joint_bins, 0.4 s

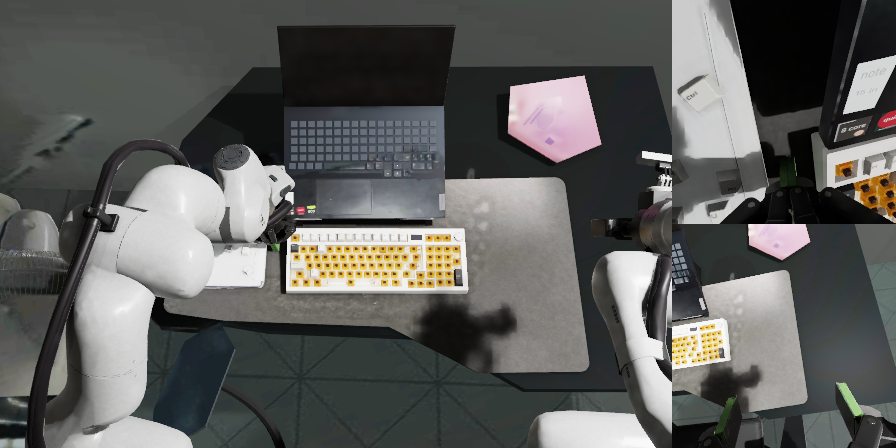R joints -3 -63 -9 -159 -3 126 -5, 350 -446 413, 49 2 -87, -3 -100 -4, 87. L joints -13 30 -6 -123 -15 155 -3, 536 173 16, -1 -17 -99, -2 -99 17, 1. Camera -335 39 1630, 50 0 -87, 0 -100 0

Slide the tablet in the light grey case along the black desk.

128 128 128 128 128 128 128 254 101 126 152 131 156 118 96 1
